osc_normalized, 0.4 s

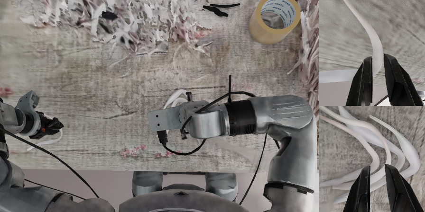R 213 3 45, 9 19 -98, 98 16 12, 16. L 176 341 43, -7 -24 -97, 47 -86 18, 12. Camera 155 -3 704, 13 9 -99, 1 -100 -9

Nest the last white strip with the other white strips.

[-0.009, 0.002, -0.002, 0.003, 0.001, 0.005, 0.53, -0.001, -0.003, -0.002, 0.009, -0.004, -0.010, 1.00]
